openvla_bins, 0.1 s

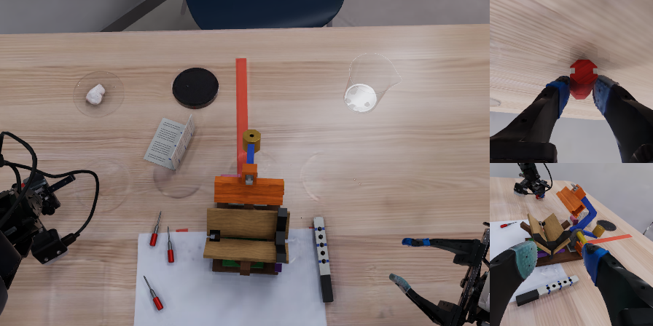R 194 120 624, -91 -38 19, 41 -90 15, 40. L -352 53 827, -27 -11 96, -85 49 -18, 19. Camera 814, 0 -33 -94

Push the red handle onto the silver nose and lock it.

128 128 128 128 128 128 106 132 126 120 127 140 125 21
